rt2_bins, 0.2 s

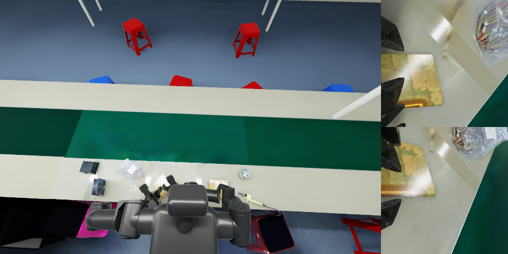R 226 184 43, 37 49 -79, 60 -78 -20, 46. L 168 259 43, 41 7 -91, 60 -77 21, 45. Camera 70 -18 1469, 43 2 -90, 4 -100 0

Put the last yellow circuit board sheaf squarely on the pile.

0 128 128 128 128 128 128 134 128 128 128 128 128 128 135
